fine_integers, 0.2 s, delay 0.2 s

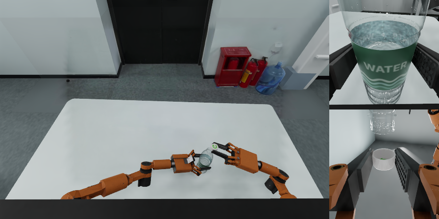R 387 -225 253, 26 93 26, -96 27 0, 29. L 395 -221 88, 17 -94 -29, -98 -18 1, 62. Base. Camera 56 0 889, 66 0 -75, 0 -100 0
38660,-22513,25319,-8386,11044,10935,2950,39547,-22055,8834,15777,-13006,11633,6184,0,0,0

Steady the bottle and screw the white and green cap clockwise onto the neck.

38817,-21946,24794,-8342,11098,10990,0,39533,-22044,8825,15780,-12992,11616,2130,0,0,4
